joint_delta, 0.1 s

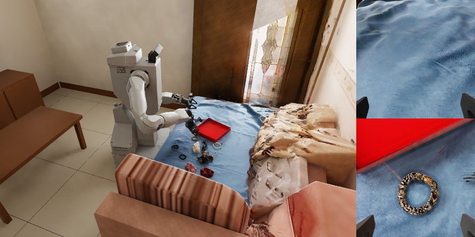R joints -67 -67 95 122 -104 -46 -37, 462 -200 78, 28 17 -94, 54 -84 1, 85. L joints -31 4 2 -127 3 25 0, 445 244 73, 94 0 -34, -1 -100 -2, 89. Torso joints -625. Base. Camera 552 -1786 1302, -12 82 -56, 99 14 0

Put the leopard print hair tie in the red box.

R504500503496508505504501 B500500500
